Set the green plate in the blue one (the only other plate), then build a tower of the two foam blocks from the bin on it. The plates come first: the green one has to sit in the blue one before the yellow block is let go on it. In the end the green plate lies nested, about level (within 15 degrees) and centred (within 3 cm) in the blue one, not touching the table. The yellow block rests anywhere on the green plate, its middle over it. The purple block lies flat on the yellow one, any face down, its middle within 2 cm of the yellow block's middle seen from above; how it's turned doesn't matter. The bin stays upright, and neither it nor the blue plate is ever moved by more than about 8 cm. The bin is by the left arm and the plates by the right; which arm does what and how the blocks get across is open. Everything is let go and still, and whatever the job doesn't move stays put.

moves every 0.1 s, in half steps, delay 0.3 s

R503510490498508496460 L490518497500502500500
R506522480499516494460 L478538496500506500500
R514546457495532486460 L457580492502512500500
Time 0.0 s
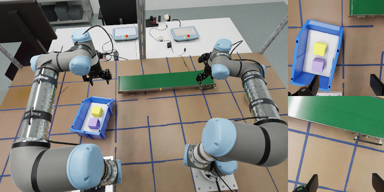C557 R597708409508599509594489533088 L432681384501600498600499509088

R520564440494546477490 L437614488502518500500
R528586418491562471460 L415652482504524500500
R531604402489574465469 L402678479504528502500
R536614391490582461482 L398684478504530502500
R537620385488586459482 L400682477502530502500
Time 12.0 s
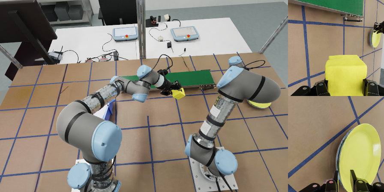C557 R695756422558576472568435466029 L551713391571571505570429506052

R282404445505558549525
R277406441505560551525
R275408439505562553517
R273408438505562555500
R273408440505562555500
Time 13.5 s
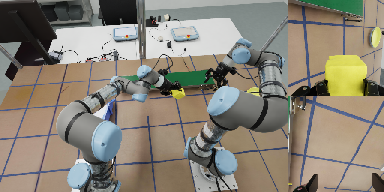C557 R600714400460587471541489409088 L550713390571571505570429506052

R355440462505540537500
R388454471503530528500
R416466478502524520500
R445478485501516514500
R467488491501510508500
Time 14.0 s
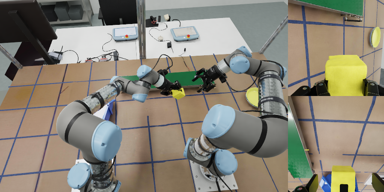C557 R572703394436576488517498401088 L550713391571571505570429506052

R482494496500504504500
R490498497
R496500500
hold
hold
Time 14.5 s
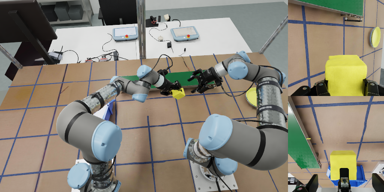C557 R564699392430571494508500400088 L550713390571571505570429506052

hold
R488510499
R476520498
R456538496
R438552494502502500500
R434558494
R432560494
R444552495
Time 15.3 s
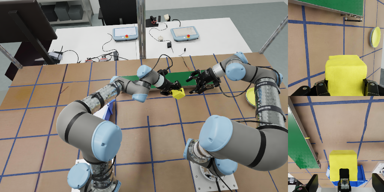C557 R561701391429571494509499400088 L550713390571571505570429506052

R456542496
R470528497
R482520498
R490512501500500500460
R494508501500500500460
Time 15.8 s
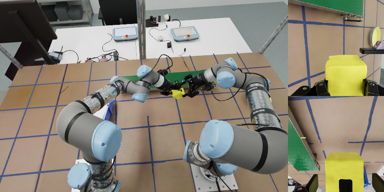C557 R552709390429571495508500400088 L550713390571571505570429506052

R496504502500500500460
hold
R500502500500500500460
R500502500500500500460
R500502500500500500460
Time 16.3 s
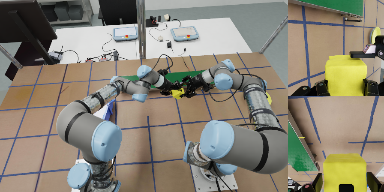C557 R550711390429571495508500400068 L550713390571571505570429506052

R500502500500500500460
R502502500500500500460 L500498498500500500525
L500498498500500500525
R518514502 L484484497500500500525
R532526503 L470470497500500500525
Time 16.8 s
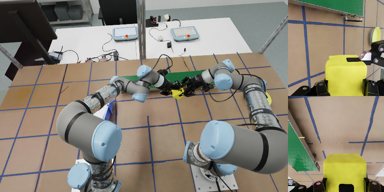C557 R550711390429571495508500400053 L550713391570571505570429506052

R574540507501500494490 L430446491502502502524
R607552512501500490490 L395432488501502506510
R651554516502500482490 L350452474501504514500
R685554521500500476490 L315478463500504522500
R709552526501500470490 L290508450501506530500
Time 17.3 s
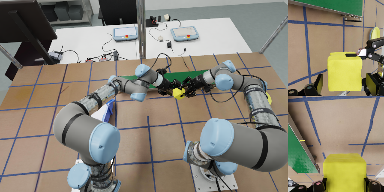C557 R553714391430571495508500400053 L547709390570571505571429506077

R722548527501500468490 L276528445501508534500
R728546527503500466490 L269540440500508538500
R732546528503500466490 L267544438500508538500
R734546528503500466490 L265548436500508538500
R734546528503500466490 L265548436500508538500
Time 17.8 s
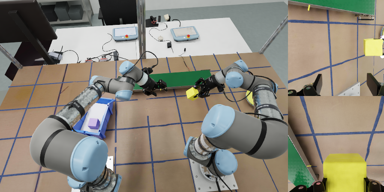C557 R580722394439579495508500400053 L520706385562578504578438503079

R736546528503500466490 L265548436500510540500
R736546528503500466490 L265548436498510540500
R736546528501500464490 L265548436498510540500
R736546528501500464490 L265548436498508540500
R734546528501500464490 L265548434498508540500
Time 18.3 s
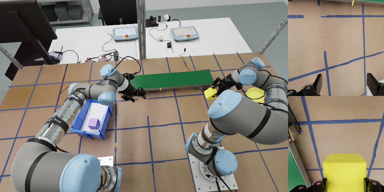C557 R614729399453588497508500400053 L485713376545589503589455500079

R734546528501500466490 L265548434500508540500
R734546528503500466490 L265548434500508538500
R736544528503500466490 L265548436500510538500
R734544528503500466490 L279544439499508536500
R735544526503500466490 L292542442499508534500
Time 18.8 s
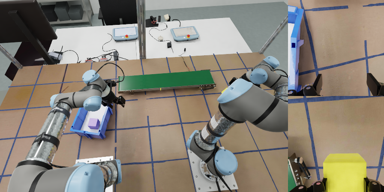C557 R649736403470595497508500400053 L449720367526597501597474495079

R719542525503500468490 L320536451499506530500
R705538523501500470490 L345530455500506526500
R675534518500500474490 L381522467500504520500
R651528516500500476490 L410518473499504516500
R617522513502500482490 L441512482499502510500
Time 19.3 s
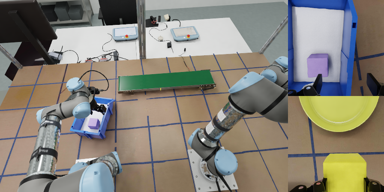C557 R683743407487599499508500400053 L417726359508600501599492491079

R590516508501500486490 L465508489499502506500
R560510506501500492490 L480504494
R538504504 L490502497
R522502502 L494500497
R512500499 L496500498
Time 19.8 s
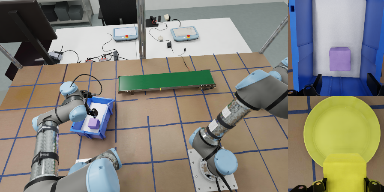C557 R704747410498600500508500400053 L405729355501600501599499490079

R508498499
R506498499
R504498498
hold
hold
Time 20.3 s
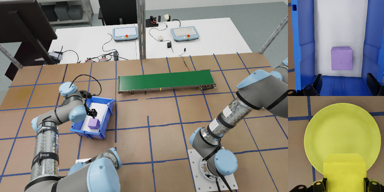C557 R707748410499600500508500400053 L404729355500600501599500489079

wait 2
R516506503 L502518502
R534512505 L502534502
R560530508 L502568504
R577546509 L504598504
R568560508 L502618502
R554570507 L502630502
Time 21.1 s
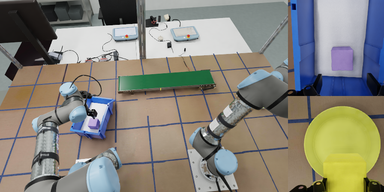C557 R710748410500600500508500400053 L403731355500600501599500489079

R534566505 L502624500
R518558504 L502612500
R508542503 L502588500
R504530500 L500568500
R500520500500500498527 L500546500
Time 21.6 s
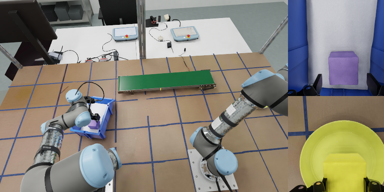C557 R718757411499600500508500400053 L404747355500600500599500489079

R498514500500500498527 L500530500
R498508500500500498527 L500518500500500500460
R498506500500500500527 L500510500500500500460
R496504500500500500525 L500506500500500500460
R496504500500500500508
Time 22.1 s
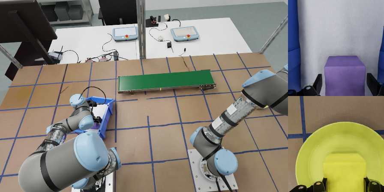C557 R720761412500600500508500400053 L404757355500600500599500489079

R496504500 L500502500500500500460
L500502500500500500460
L500500500500500500460
L500500500500500500460
L500500500500500500460
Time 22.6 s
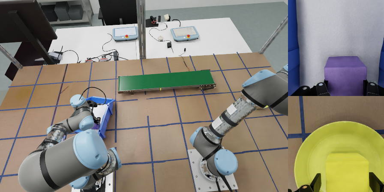C557 R719761412500600500508500400079 L404758355500600500599500489052

R502478500 L500478500
R502458500 L500458500
R496412500 L500410500
R494372499500500502500 L500368502
R446360493499500508509 L506326503
R401356489499500516509 L514296503
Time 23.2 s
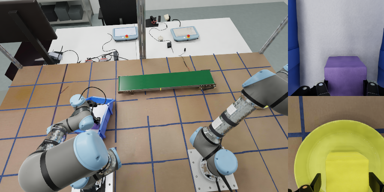C557 R719760411500600500508500400079 L404757355500600500599500489052

R351376482500500522509 L553294511499498492490
R315396477500500526509 L591300519499496488490
R292414472499500530500 L642342531500494478490
R280426469497500532500 L681384539499494472490
R274432469497500534500 L709426546499492468490
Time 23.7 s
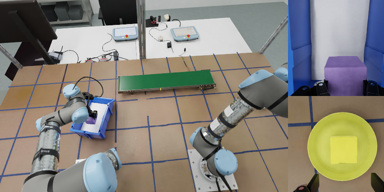C557 R709741410495600499508500400087 L406732356501600500599499490052

R270434468497500534500 L726456551499492466490
R270434468497500534500 L734476552499492464490
R270434468497500534500 L740486555499492464490
R270434468497500534500 L740490555499492464490
R270436468497500532500 L742492555499492464490
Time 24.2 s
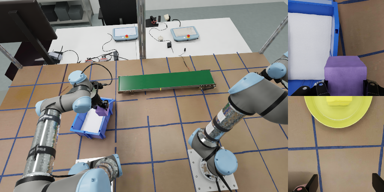C557 R677730406478598498508500400088 L432716362515599500599485493052

R270436468497500532500 L742492555499492464490
R270436468499500532500 L742492555499492464490
R270436468499500534500 L742492555499492464490
R270434468499500534500 L744492555500494462490
R270434468497500534500 L744494555500494462490
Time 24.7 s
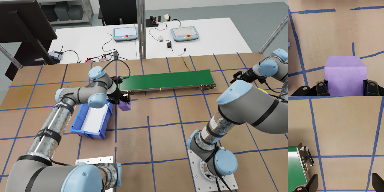C557 R642721402462592497508500400088 L468714371533594501594467497052

R270434468497500534500 L744494555500494462490
R272436467497500534500 L742494553499492464490
R274436467497500534500 L740492553499492464490
R288440470497500532500 L726494549499492466490
R302442471497500530500 L715494546499494468490
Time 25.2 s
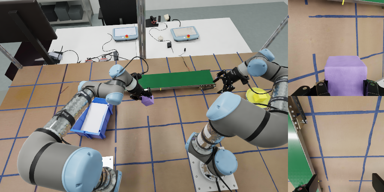C557 R607711398447584496508500400088 L504714380551586503586449501052

R330450476498500524500 L685494539499494472490
R353456478498500522500 L661494535498496474490
R387466483499500516500 L624496526500496480490
R415474486499500512500 L594496521500498484490
R445484491499500508500 L561496514499498490490
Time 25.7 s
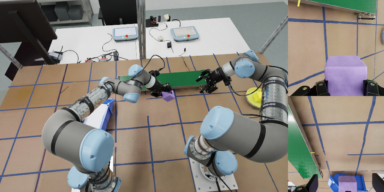C557 R577703393434575495508500400088 L536713387564576505576435505052

R466490495 L537496508
R482494496 L520496504
R492496499 L510498501
R496496500 L506498501
L504498500
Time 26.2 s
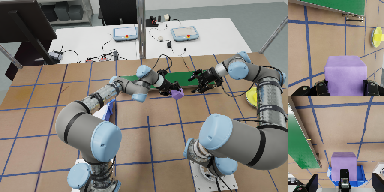C557 R564699392430571494508500400088 L549713390570571505571430506052

hold
hold
hold
hold
hold
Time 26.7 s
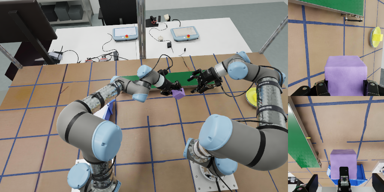C557 R563699391429570494508500400088 L551713390570571505571429506052

R490512499
R478522498
R458540496
R440556494
R434562494
R432564492
R444554493
R454544494
R468532495
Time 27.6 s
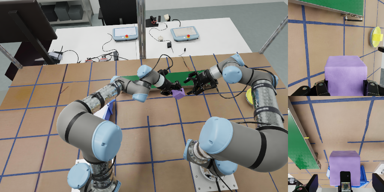C557 R557704391429570494508500400088 L551713390570571505571429506052

R478522498
R488514499500502500460
R492510499500502500460
R496508498500500500460
R496504498
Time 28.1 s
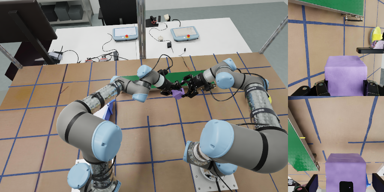C557 R551710391429571494508500400088 L551713390570571505571429506052

R498502498500500500460
R498502498500500500460
R500500500500500500460
R500500500500500500460
R500500500500500500460 L502498498500502500525
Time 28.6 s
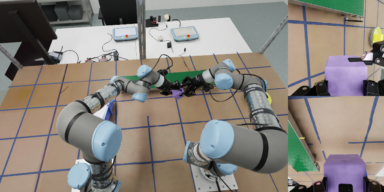C557 R551711390429571495508500400053 L550713391570571505571430506052

L500498498500502500525
R516512501 L486484497500502500525
R530524503 L474470498500500500525
R571536509501500494490 L440440496501500506533
R609546512501500488490 L408420493501500512518
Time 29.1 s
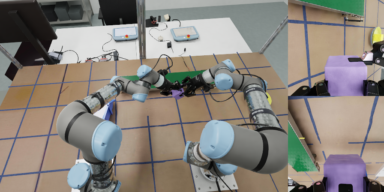C557 R550711390429571495508500400053 L550713390570571505571430506053

R653544518500500482490 L380418491499500536511
R687538522500500476490 L358420489497500558511
R709532526501500470490 L350428490495500578500
R722526527501500468490 L344434487494500590500
R728524527501500466490 L353442486493502592500
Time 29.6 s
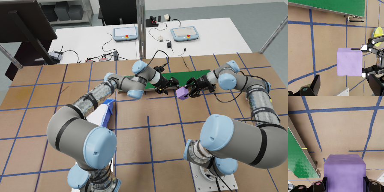C557 R562716392432573495508500400053 L541705390566575505575434506086

R732524528501500466490 L361446485494502588500
R734522528503500466490 L381452487495502576500
R736522528503500466490 L396460490496502566500
R736522528503500466490 L422470493497502552500
R736522528501500466490 L442476495496500540500
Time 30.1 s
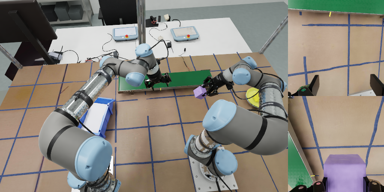C557 R594721396445584496507500400053 L519696388528596502596472508088

R736522530501500466490 L462486496498500526500
R736522530501500466490 L478492498499500514500
R736524528501500466490 L488496501499500508500
R736524528503500466490 L496498502
R736524528503500466490
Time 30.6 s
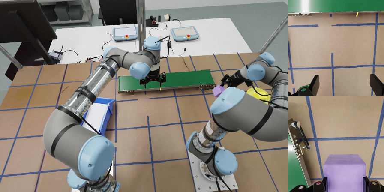C557 R629724401461592497507500400053 L507691387502600500600498508088

R736522528503500466490
R734522528501500466490
R732522528501500466490
R719520525501500468490
R705520523501500470490
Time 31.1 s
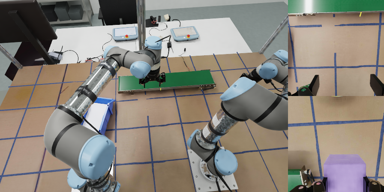C557 R664728405477597499507500400053 L506691387500600500600500508088

R675516518500500474490
R651514516500500478490
R615512513501500484490
R590508508501500488490
R560506506501500492490
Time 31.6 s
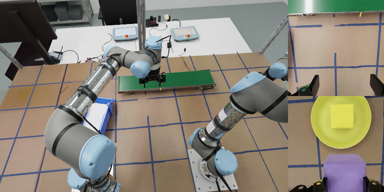C557 R695731409494600499507500400053 L506691387500600500600500508088

R538504502
R522502500
R512500499
R508500499
R506500499
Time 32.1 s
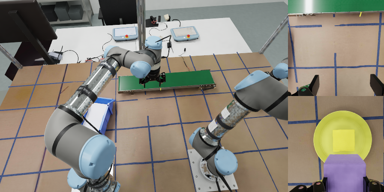C557 R707732411500600500507500400053 L507691387500600500600500508088

R504500498
hold
hold
hold
hold
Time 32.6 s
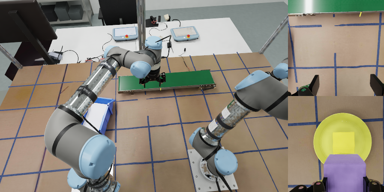C557 R708732411500600500507500400052 L507691387500600500600500508088

hold
R516506500
R534512501
R560528500
R580544500
R572560501
R558570501
R536566501
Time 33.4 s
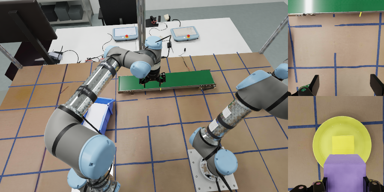C557 R712734411500600500507500400052 L507691387500600500600500508088

R520558502
R510542501
R504530500
R500520500500500502527
R500512500500500502527
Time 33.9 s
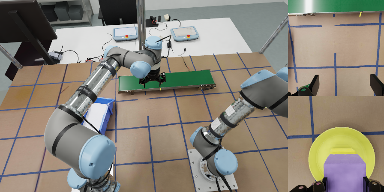C557 R720742411500600500507500400052 L507691387500600500600500508088

R500508500500500502527
R500504500500500500527
R500502502500500500526
R500500502500500500509
hold
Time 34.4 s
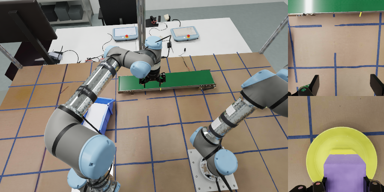C557 R720746411500600500507500400062 L507691387500600500600500508088

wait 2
R498484500500500500509
R498468500500500500509
R498434500500500500509
R500402500500500500509
R500382500
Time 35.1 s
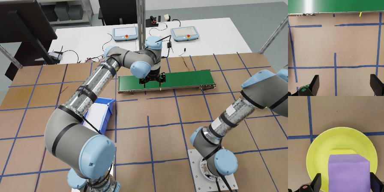C557 R720745411499600499507500400079 L507691387500600500600500508088

R500370500
R500378498
R498388498
R498410498
R498430498
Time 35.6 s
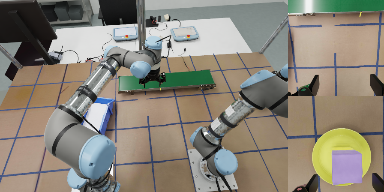C557 R720732411499600499507499400088 L507691387500600500600500508088

R500452498
R500470498
R500482498
R500490498
R500492498
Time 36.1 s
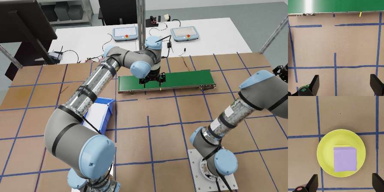C557 R720720411499600499507499400088 L507691387500600500600500508088

R500494498
R500496498
hold
hold
hold
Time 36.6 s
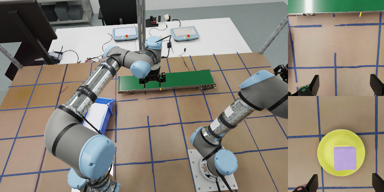C557 R720719411499600499507499400088 L507691387500600500600500508088

hold
hold
hold
hold
hold
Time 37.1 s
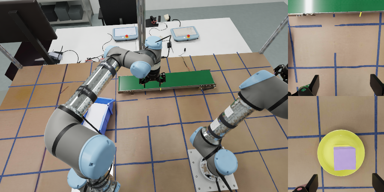C557 R720718411499600499507500400088 L507691387500600500600500508088

hold
hold
hold
hold
hold
